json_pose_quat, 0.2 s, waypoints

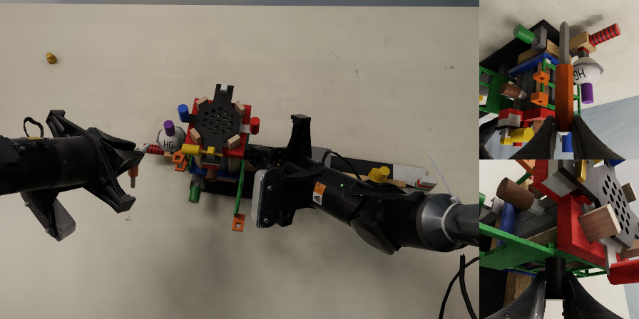R 295 -16 115, 62 61 -49, 68 -12 72, 15. L 268 164 173, 45 -53 -72, 76 65 0, 13. Camera -4 23 705, 44 -2 -90, -1 -100 1
{"right": {"position": [0.295, -0.016, 0.115], "rotation": [0.050, 0.554, 0.663, 0.501], "gripper": 0.015}, "left": {"position": [0.268, 0.164, 0.173], "rotation": [0.343, 0.388, 0.841, -0.158], "gripper": 0.013}}

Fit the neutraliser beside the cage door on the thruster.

{"right": {"position": [0.295, -0.017, 0.111], "rotation": [0.049, 0.556, 0.665, 0.495], "gripper": 0.000}, "left": {"gripper": 0.000}}
